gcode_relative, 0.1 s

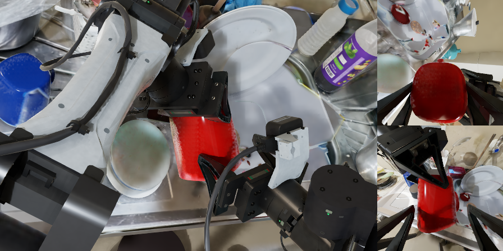R 210 -128 215, 86 23 -45, 28 -96 4, 98. L 275 -94 205, -16 -76 -63, -39 -54 74, 81. Camera 2 203 695, 42 -45 -79, -21 -89 40

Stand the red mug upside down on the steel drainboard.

T1 G91 G1 X5.1 Y-5.5 Z9.7 A0.3 B1.9 C-0.2 S98.2
T2 G91 G1 X5.3 Y9.4 Z3.3 A2.9 B-1.9 C2.1 S40.9
